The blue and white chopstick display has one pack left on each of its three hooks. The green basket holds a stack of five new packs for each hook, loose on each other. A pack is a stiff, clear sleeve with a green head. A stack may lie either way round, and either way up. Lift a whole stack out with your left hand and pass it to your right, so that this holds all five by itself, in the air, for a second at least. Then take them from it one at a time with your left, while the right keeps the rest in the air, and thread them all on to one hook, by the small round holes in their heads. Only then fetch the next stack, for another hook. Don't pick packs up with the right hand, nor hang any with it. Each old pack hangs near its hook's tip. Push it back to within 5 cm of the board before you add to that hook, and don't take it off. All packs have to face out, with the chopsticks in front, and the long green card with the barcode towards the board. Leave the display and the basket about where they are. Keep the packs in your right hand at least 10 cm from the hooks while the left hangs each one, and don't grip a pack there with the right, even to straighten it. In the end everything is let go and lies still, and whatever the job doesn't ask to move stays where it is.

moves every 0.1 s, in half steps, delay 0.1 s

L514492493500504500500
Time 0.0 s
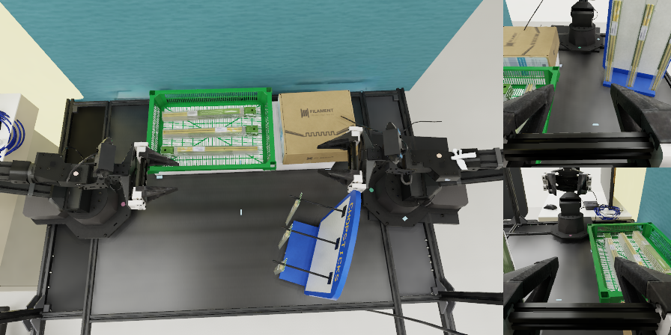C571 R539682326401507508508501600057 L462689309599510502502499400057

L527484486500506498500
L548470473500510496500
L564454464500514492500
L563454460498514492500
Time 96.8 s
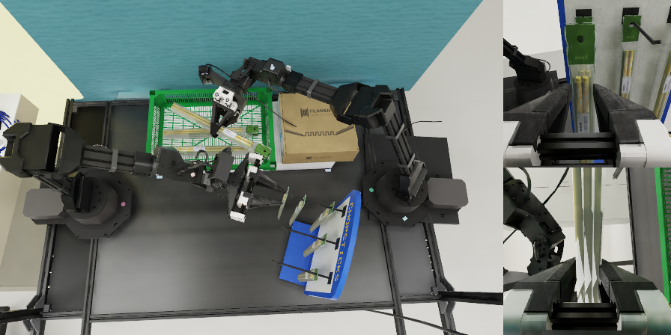C571 R472702343456517412511599513015 L523685295596498471471503404021

L519514491
L516512493
L510510495
L506510494
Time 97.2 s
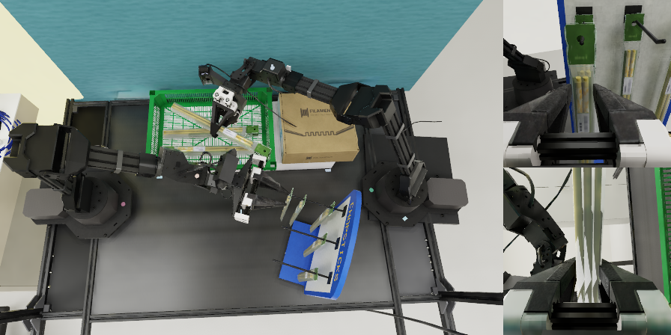C571 R472702343456517412511599513015 L525686294596498471471503404021

L504508494
L506506496
L504508496
L502504496
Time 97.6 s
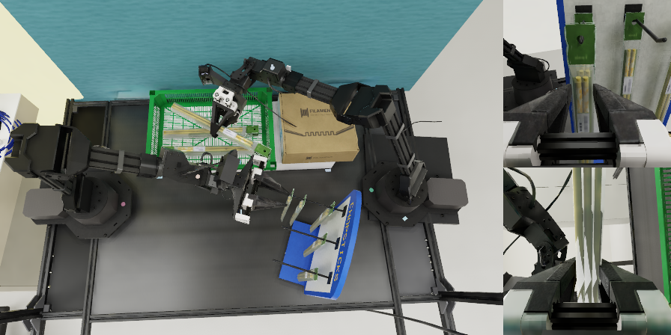C571 R472702343456517412511599513015 L525687294596498471471503404021

hold
hold
hold
hold
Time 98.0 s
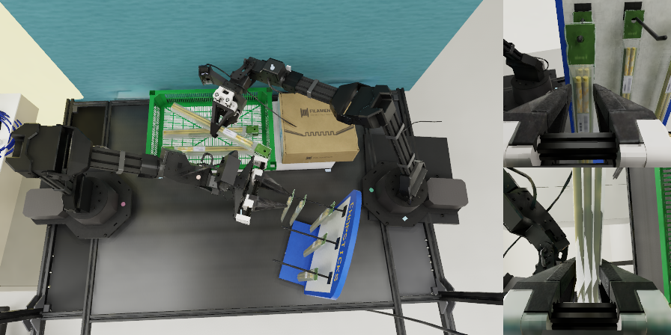C571 R472702343456517412511599513015 L525687294596499471471503404021

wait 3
L506504498
L512506497
L522508493
L527500492
L527500492
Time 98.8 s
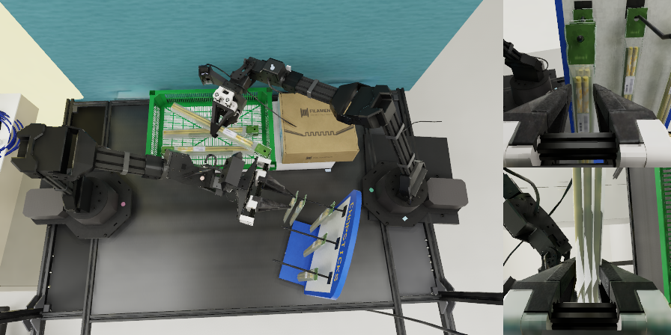C571 R472702343456517412511599513015 L528688293596499471471503404021

L525498491
L516498495500500500514
L508498498500500500512
L502498502500500498510
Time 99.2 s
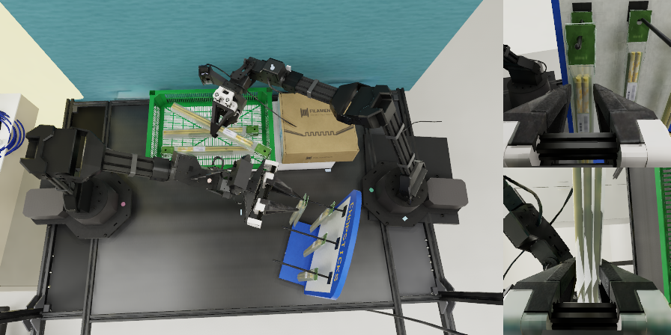C571 R472702343456517412511599513015 L532688292596499471471504404031

hold
hold
hold
L480498507498500500516
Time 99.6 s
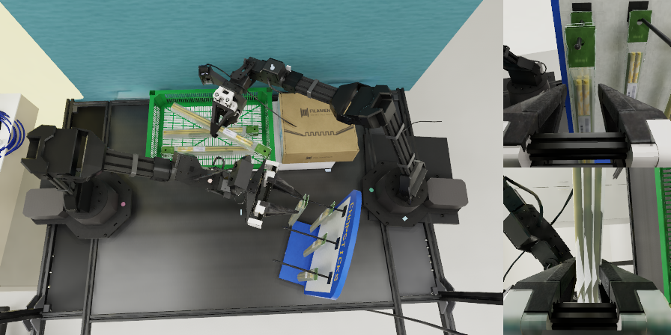C571 R472702343456517412511599513015 L532688292596498471471504404032

L463498514498498500517
L459500514507492510510
L465502514515486519500
L475508509518482527500
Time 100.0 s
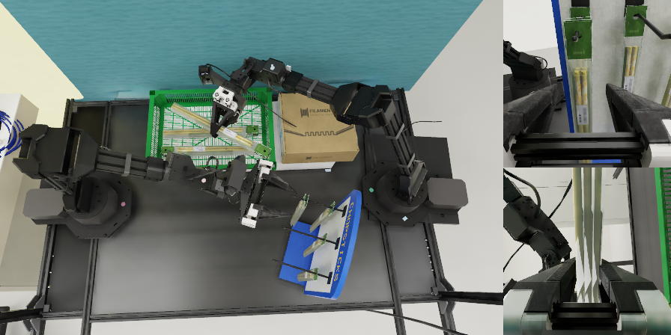C571 R472702343456517412511599513015 L527689294597504475475506403047

L482512503520482531500
L484512501520484537500
L484504505520486537500
L483494513518488535500
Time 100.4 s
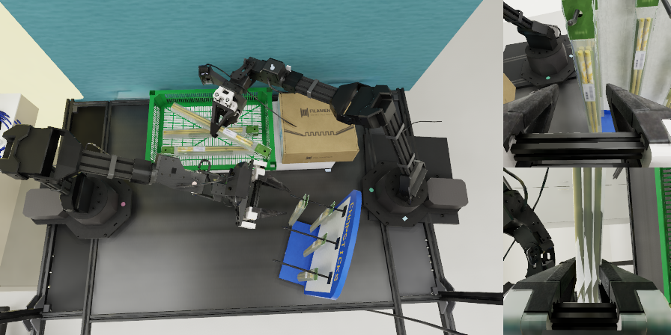C571 R472702343456517412511599513015 L525693295595528486482513403047

L481494517518488537500
L479490523514492539500
L475492523507494543500
L474488526506496540500
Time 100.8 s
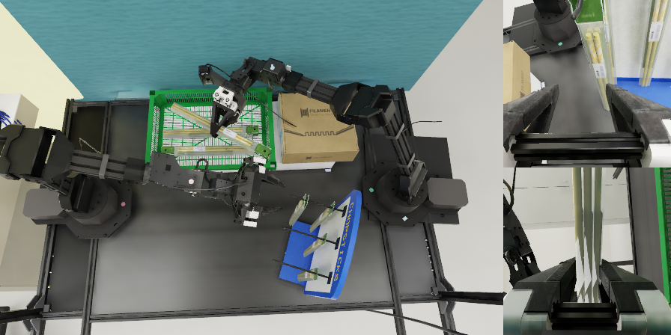C571 R472702343456517412511599513015 L521695298586552495483520404047

L474484534508498541500
L475482547510500541500
L477484557509500543500
L478492565509502545500
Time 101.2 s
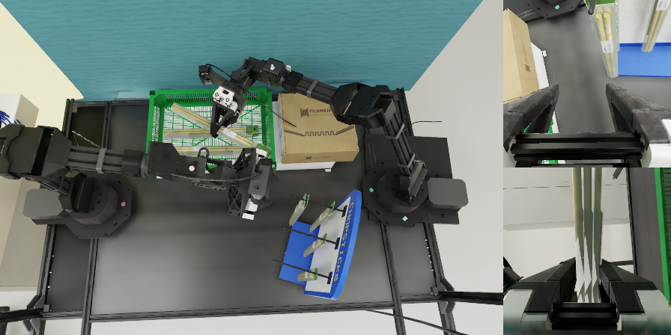C571 R472702343456517412511599513015 L516693304570571498476521405047

L478492567507506545500
L478492573505506542500
L475492577505506542500
L473494577505506542500
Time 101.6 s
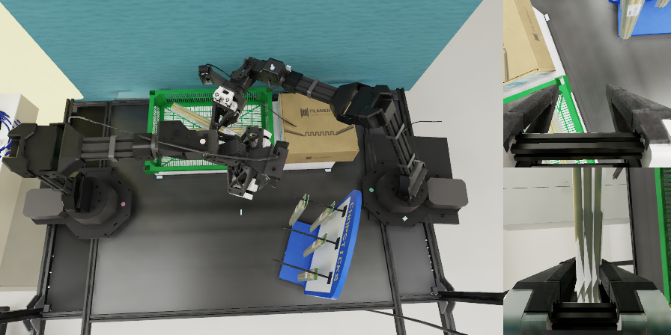C571 R472702343456517412511599513015 L512692315549587499466518407047

L469494576505508544500
L464496572503508544500
L460496570503508544500
L458502562501506542500
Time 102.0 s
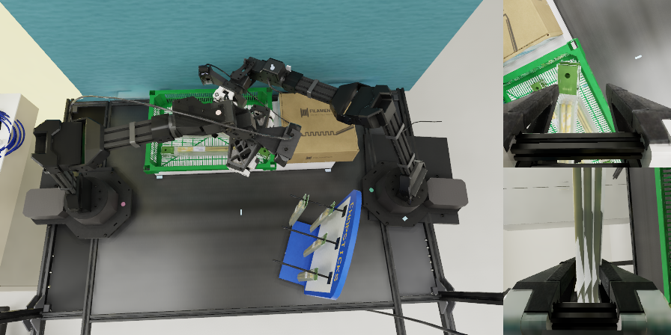C571 R472702343456517412511599513015 L506691327524597499457510410047

L459502554502504538500
L468504540500504530500
L478510527501502518500
L485518515499500510500
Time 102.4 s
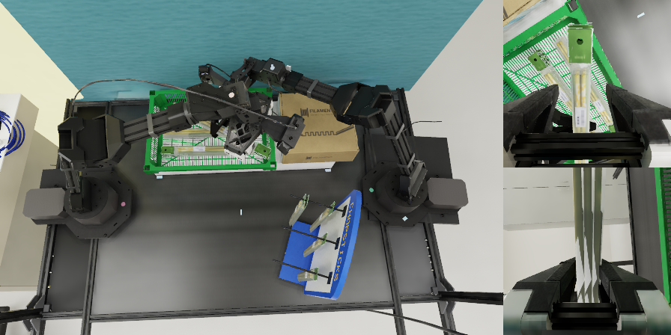C571 R472702343456517412511599513015 L500692333506600498452501412047

L489520509500500506500
L489522509500498506500
L489522509500498506500
L489520509
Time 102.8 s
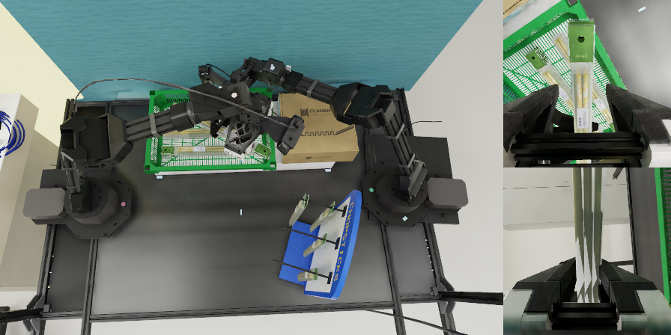C571 R472702343456517412511599513015 L500695334504600498452500412047

L487520509500498506500
L489518509
L489514509502498504492
L490508507502500504492
